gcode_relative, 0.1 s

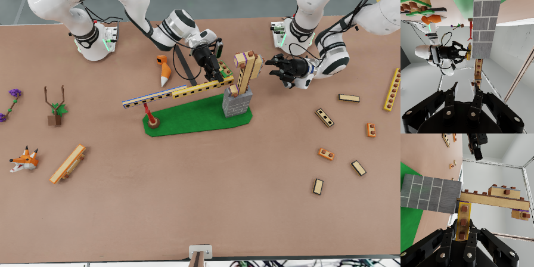R 339 102 208, 90 44 -2, -5 15 99, 33. L 288 311 224, 22 -90 37, 97 24 2, 47. Camera 867 30 1046, -34 -1 -94, 2 100 -2

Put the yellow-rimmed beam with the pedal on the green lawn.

T1 G91 G1 X0.0 Y0.0 Z0.0 A0.0 B0.0 C0.0 S0.0
T2 G91 G1 X0.0 Y0.0 Z0.0 A0.0 B0.0 C0.0 S46.6
